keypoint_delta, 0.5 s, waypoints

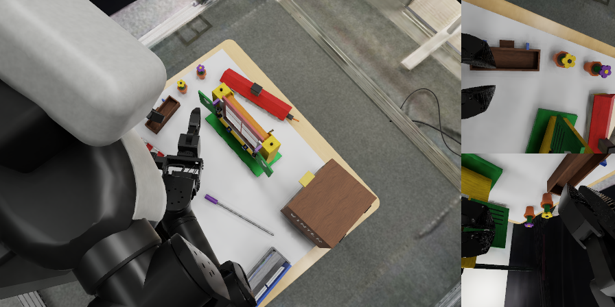R -99 995 388, 11 34 93, 4 -94 34, 0. L -229 1052 394, 38 92 13, 78 -23 -58, 25. Camera 1142, 0 97 25, 100 0 0

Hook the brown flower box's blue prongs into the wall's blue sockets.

R500500500500500500500500500 L521512484455515538460493534
